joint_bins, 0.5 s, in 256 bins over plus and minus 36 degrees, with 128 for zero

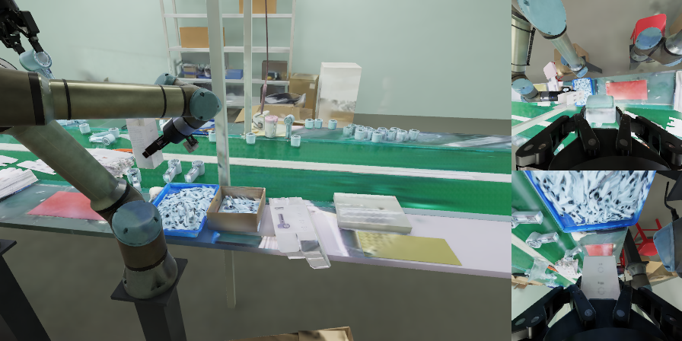R joints 46 -116 125 -61 -52 -141, 318 -196 273, 8 78 -62, -99 11 0, 69. L joints 49 -108 71 -67 -108 -37, 293 120 593, -4 -37 -93, 8 92 -37, 61. Camera -525 -686 678, 87 12 -47, 14 -99 0

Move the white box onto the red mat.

172 97 183 83 149 163 140 128 128 128 128 128 128 115
